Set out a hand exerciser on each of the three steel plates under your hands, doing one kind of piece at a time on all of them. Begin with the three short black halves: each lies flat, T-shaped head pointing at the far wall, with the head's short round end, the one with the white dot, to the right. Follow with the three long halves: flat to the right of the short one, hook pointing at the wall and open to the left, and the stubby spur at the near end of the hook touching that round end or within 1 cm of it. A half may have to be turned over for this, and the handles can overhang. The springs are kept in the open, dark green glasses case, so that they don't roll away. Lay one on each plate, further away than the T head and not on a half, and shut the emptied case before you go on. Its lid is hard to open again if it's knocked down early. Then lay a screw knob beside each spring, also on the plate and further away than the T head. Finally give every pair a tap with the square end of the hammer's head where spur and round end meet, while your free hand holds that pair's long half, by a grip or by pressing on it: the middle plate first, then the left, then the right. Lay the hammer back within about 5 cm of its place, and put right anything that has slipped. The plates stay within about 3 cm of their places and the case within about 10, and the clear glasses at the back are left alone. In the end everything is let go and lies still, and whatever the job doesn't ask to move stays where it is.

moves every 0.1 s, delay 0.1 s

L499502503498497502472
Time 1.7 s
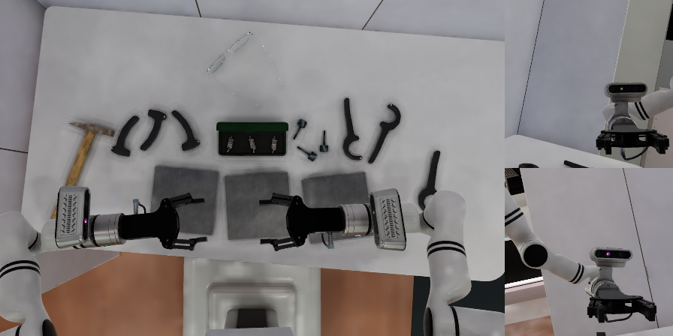C586 R501664240400494497496522597062e574637203 L477665240599501511511479403062e416634195

L498505506496494503472
L497509510493490505481
L496512513490487508500
L495513514489485509500
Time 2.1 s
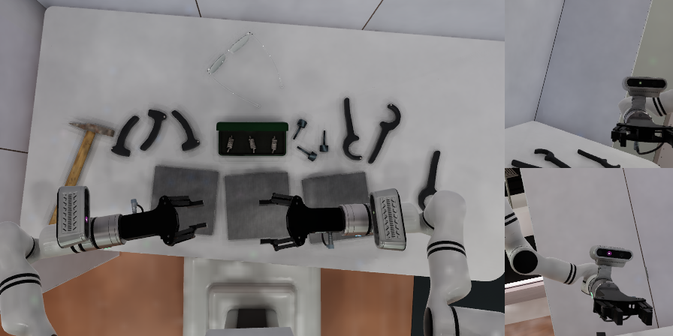C586 R501664240400494497496522597062e574637203 L476668244598509520522472406034e418636188

L494513515489485508500
L494513515490485508500e508503468
L495514514490485509500e506500469
L495513513489486509500
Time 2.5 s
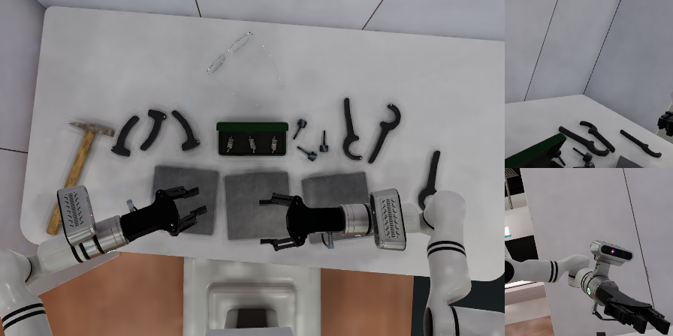C586 R501664240400494497496522597062e574637203 L474674251588527539547461421034e424639174

L494513514489486509500
L495513514490486509500
L495513514490486509500e503497482
L495513514489486509500e497496485
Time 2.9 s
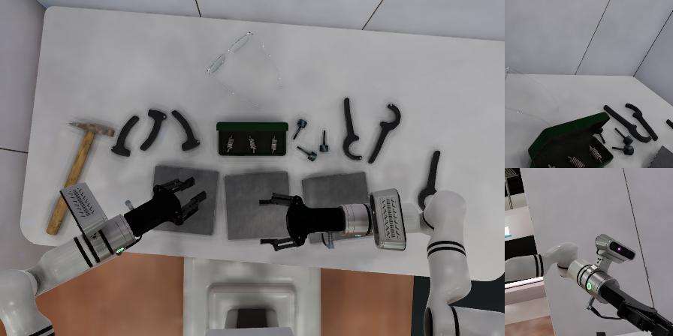C586 R501664240400494497496522597062e574637203 L472679257574545550567456440034e429639167

L493514513489486510500
L493513514490486510500
L495512515490486509500e503501504
L496512515490486509500e500502510
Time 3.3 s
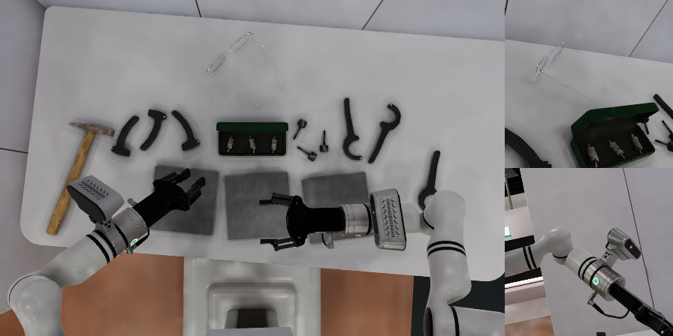C586 R501664240400494497496522597062e574637203 L470684262558560555582457461034e430639165

L495511514490488510500
L495511515490488510500
L497511515490487509500
L497511514490487509500e496501534
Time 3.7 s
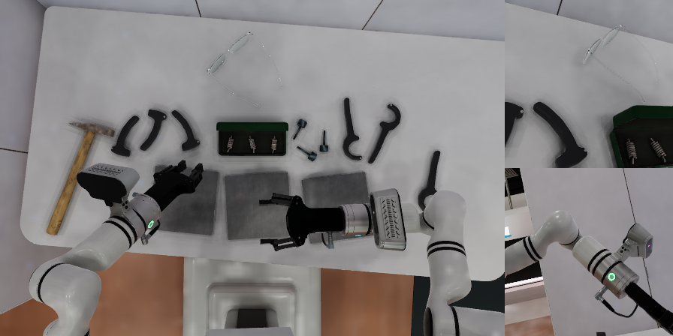C586 R501664240400494497496522597062e574637203 L467690268535577553593465489034e433641174

L496511514490488510500e495499540
L494512514489489511500
L496511514489488510500
L497510514489487509500e507490548
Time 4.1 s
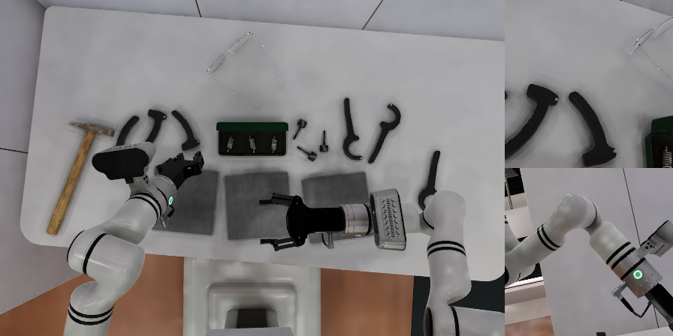C586 R501664240400494497496522597062e574637203 L465695273517587546597476510034e433640187

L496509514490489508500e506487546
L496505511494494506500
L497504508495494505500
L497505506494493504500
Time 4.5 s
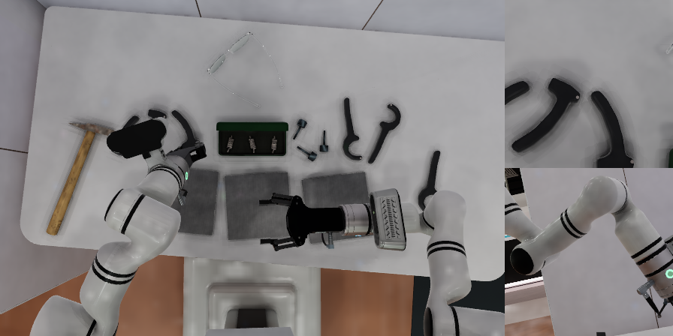C586 R501664240400494497496522597062e574637203 L463699278500593536595489528034e437635204

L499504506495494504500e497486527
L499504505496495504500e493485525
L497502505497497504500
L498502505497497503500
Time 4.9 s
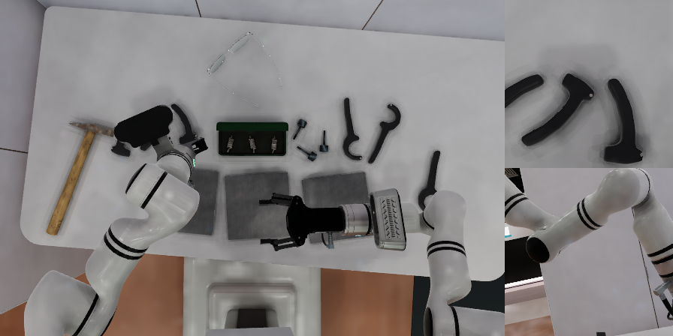C586 R501664240400494497496522597062e574637203 L463701280493595530593496536034e438630213

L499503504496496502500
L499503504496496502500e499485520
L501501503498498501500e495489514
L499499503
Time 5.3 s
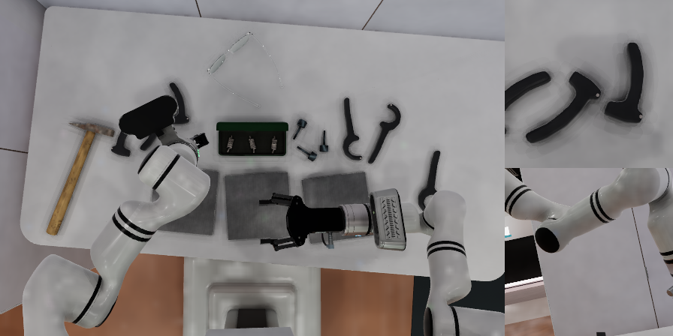C586 R501664240400494497496522597062e574637203 L462702281489596525592500540034e439627218

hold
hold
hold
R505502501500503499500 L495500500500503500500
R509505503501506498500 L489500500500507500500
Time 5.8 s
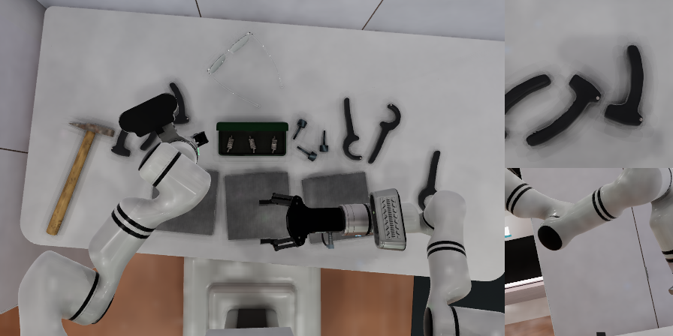C586 R501664240400495498497522598062e574637200 L462702281489596525592500538034e436626219

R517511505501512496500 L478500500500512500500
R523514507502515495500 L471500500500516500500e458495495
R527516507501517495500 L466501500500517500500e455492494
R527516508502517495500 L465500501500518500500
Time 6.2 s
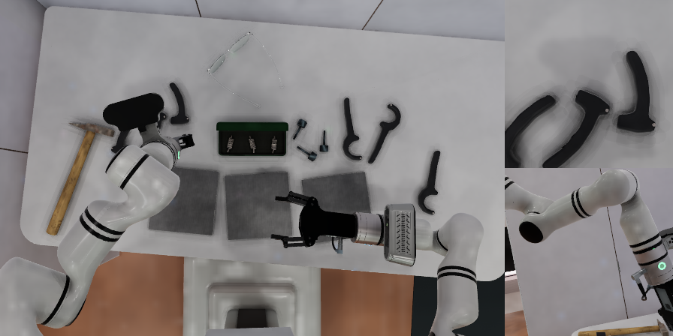C586 R510669243401501517517518597062e575640188 L452702282495596527599500517034e425625217

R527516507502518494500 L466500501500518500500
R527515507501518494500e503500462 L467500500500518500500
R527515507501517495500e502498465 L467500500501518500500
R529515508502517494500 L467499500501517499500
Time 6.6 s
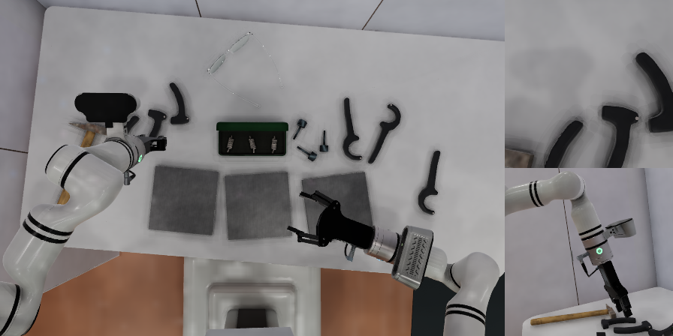C586 R520674245409507540541514590062e575640174 L439702282503596527599501487034e412621214

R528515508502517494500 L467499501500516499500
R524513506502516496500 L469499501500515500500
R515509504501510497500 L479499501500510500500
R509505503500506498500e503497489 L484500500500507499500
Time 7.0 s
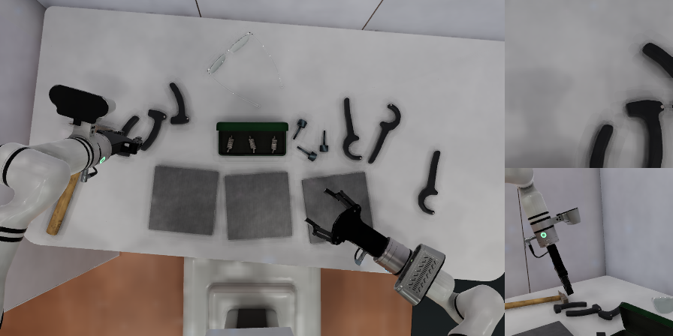C586 R529679248418512556557508582062e573640166 L429702283508596526595501467034e404618211

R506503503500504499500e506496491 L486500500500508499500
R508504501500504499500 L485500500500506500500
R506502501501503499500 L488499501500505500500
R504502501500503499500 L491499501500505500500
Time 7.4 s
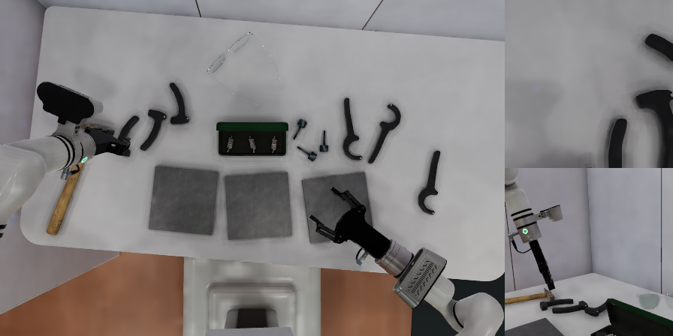C586 R532680248422513561562506578062e573639162 L423702283512596525590501456034e402616211

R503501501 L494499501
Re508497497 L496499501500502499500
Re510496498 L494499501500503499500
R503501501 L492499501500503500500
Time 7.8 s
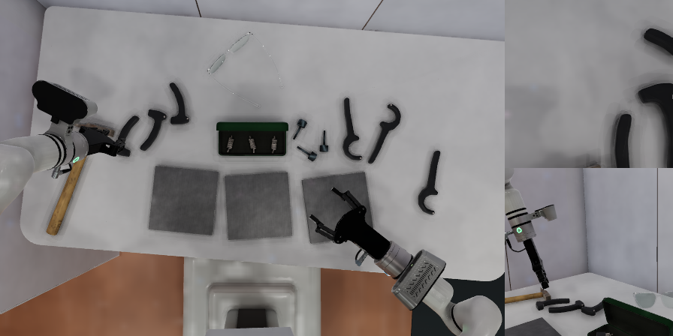C586 R532680248423513562563507577062e574638161 L420702283513596524588500452034e401614211

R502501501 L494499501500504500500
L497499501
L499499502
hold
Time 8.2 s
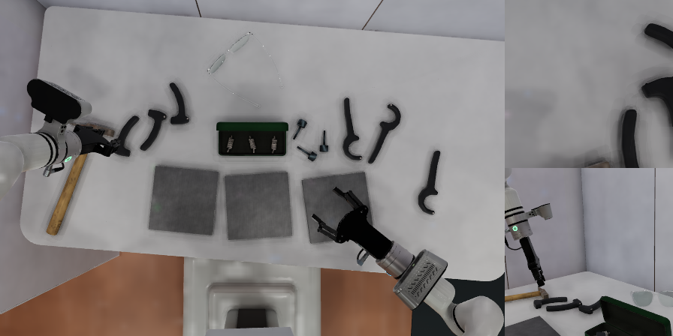C586 R533681249423513563564506577062e575638161 L418702283514596523586500449034e400614212

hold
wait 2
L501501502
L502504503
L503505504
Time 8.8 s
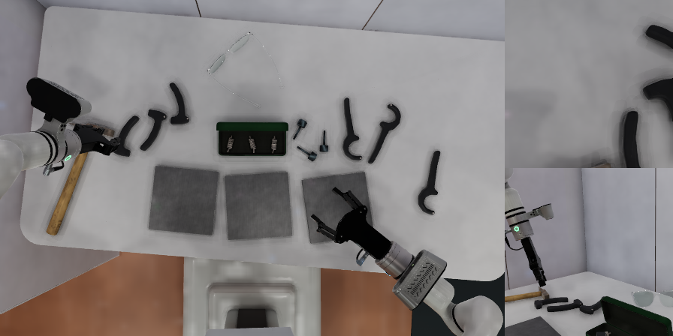C586 R532681249423513563564506577062e575638161 L419702284514596523586500449034e401614213

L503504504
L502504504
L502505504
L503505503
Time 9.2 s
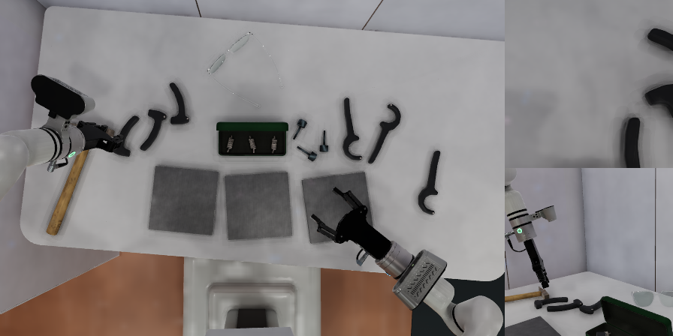C586 R532681249423513563564506577062e575638161 L420704285514596524586500449034e403614214

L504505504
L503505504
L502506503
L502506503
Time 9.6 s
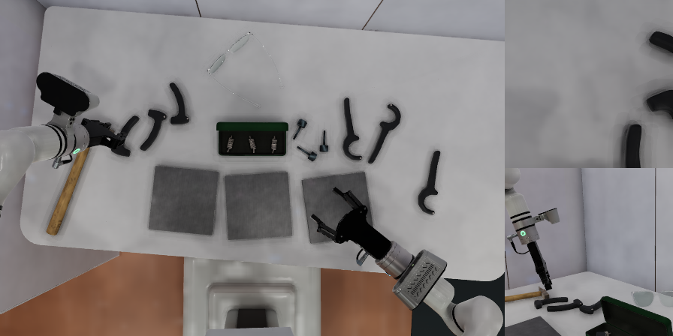C586 R532681249423513563564506577062e575638161 L421706287514596524586500449034e405614216

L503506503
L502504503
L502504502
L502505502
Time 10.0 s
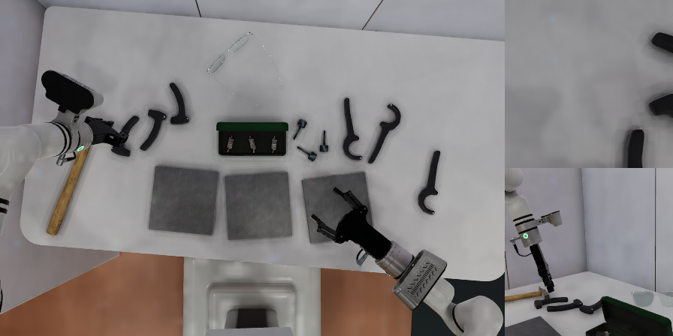C586 R532681249423513563564506577062e575638161 L421707288514596524586500449034e407614218

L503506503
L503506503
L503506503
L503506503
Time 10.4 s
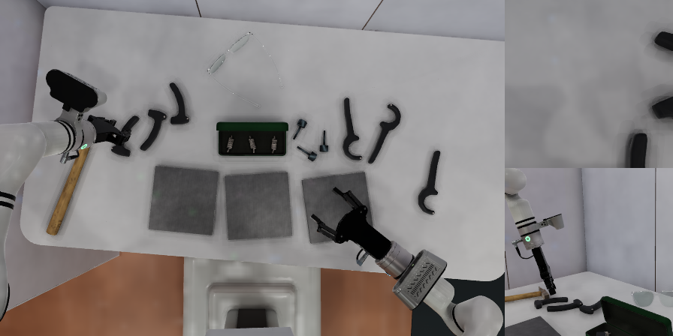C586 R532681249423513563564506577062e575638161 L422710290514596523586500449034e410614219

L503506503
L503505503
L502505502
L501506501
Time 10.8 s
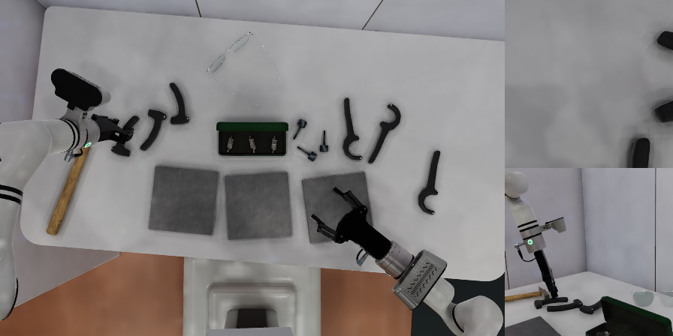C586 R532681249423513563564506577062e575638161 L423712291514596523586500449034e412614221

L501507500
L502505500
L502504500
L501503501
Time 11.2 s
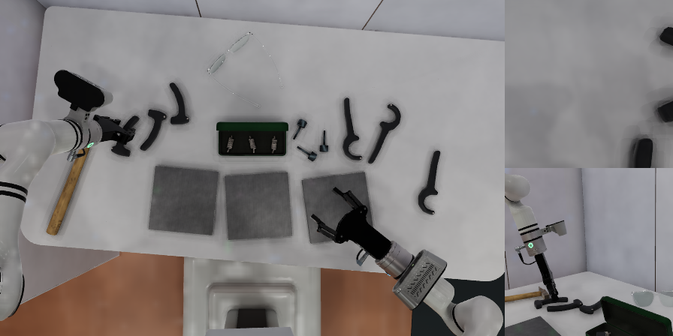C586 R532681249423513563564506577062e575638161 L423714291514596523586500449034e414615222

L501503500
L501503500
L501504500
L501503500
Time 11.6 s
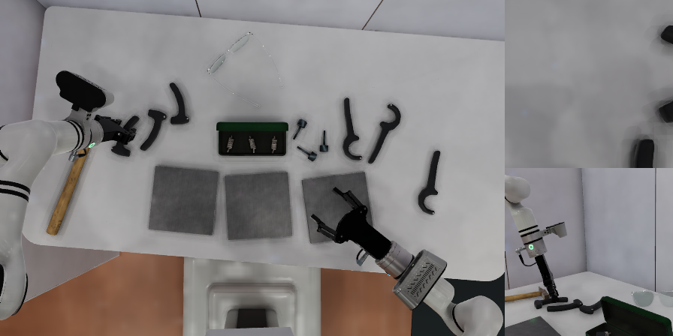C586 R532681249423513563564506577062e575638161 L423715291514596523586500449034e415615222

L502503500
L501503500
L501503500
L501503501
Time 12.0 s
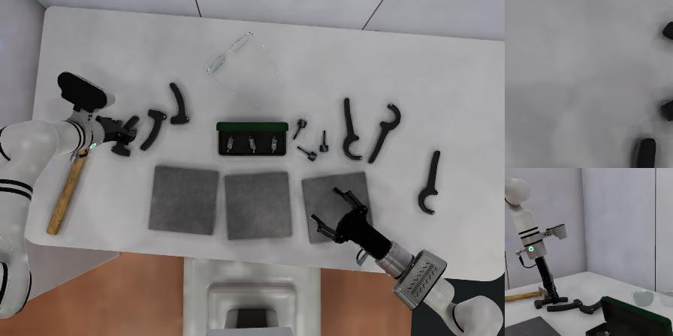C586 R532681249423513563564506577062e575638161 L423717291514596523586500449034e416615223

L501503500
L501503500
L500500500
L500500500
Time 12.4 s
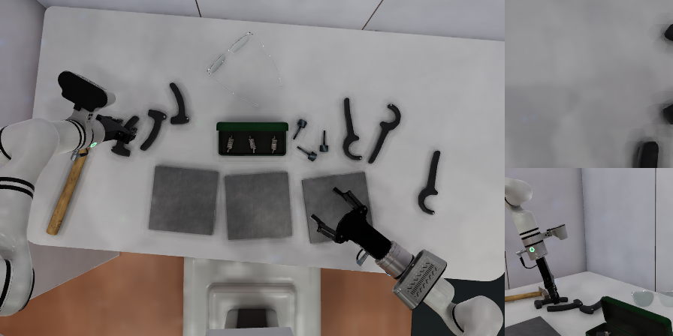C586 R532681249423513563564506577062e575638161 L423717291514596524586500449034e417614224

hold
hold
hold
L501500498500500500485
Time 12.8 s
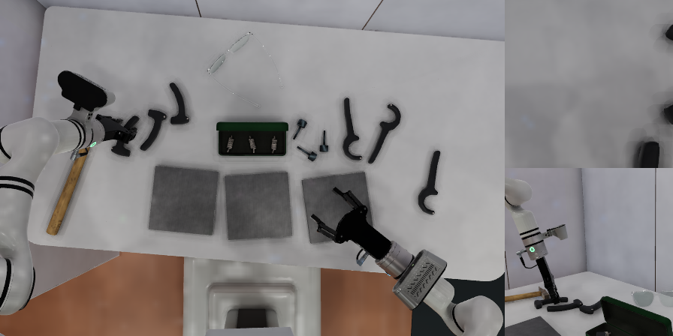C586 R532681249423513563564506577062e575638161 L423717291514596524586500449034e417614224

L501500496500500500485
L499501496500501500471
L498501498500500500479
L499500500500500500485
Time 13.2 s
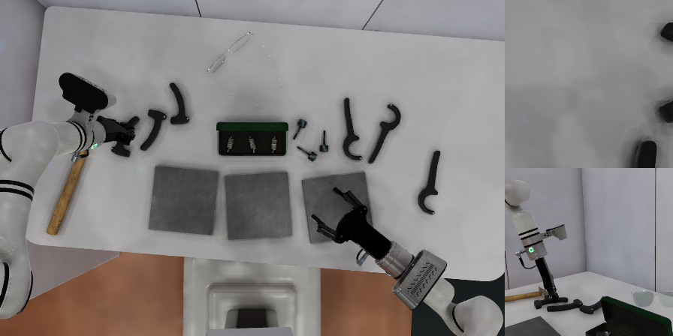C586 R532681249423513563564506577062e575638161 L423717291514596524585500448016e416615223

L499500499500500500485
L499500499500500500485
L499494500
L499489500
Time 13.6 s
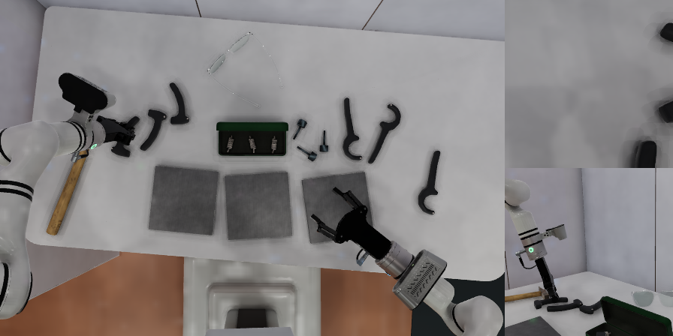C586 R532681249423513563564506577062e575638161 L423717291515596524586500448016e415615222

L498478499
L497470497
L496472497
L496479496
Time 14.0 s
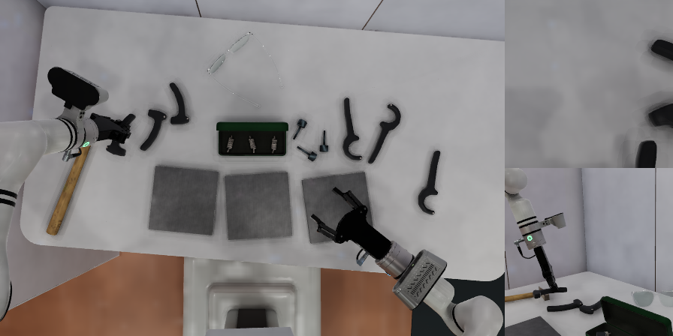C586 R532681249423513563564506577062e575638161 L423707290515596524586499449016e409614219

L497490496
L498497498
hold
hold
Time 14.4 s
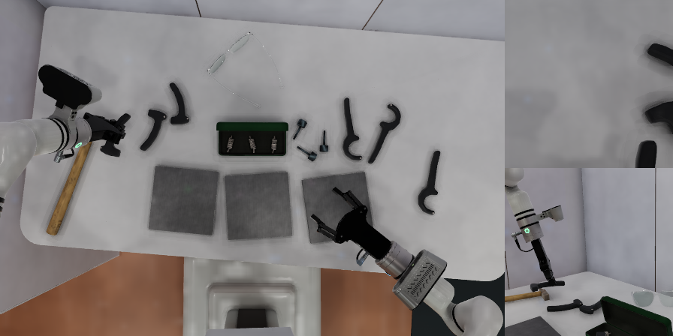C586 R532681249423513563564506577062e575638161 L423703290515596524586500448016e406613218

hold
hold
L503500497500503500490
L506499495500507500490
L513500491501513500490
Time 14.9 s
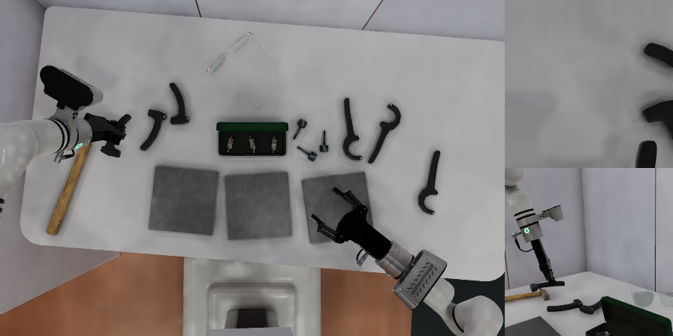C586 R532681249423513563564506577062e575638161 L423703289515596524584500446016e406613217

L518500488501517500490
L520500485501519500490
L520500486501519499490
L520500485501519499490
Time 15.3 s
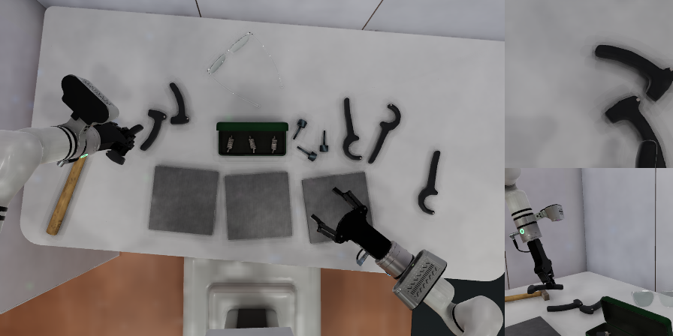C586 R532681249423513563564506577062e575638161 L430703284520596521568502426016e405614215

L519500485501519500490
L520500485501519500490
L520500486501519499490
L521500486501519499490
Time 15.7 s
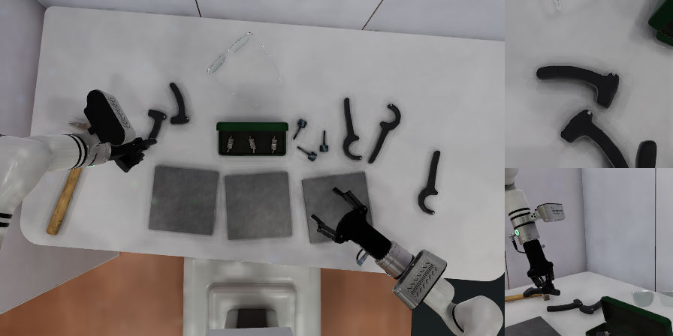C586 R532681249423513563564506577062e575638161 L438703277526595515541503409016e404615214

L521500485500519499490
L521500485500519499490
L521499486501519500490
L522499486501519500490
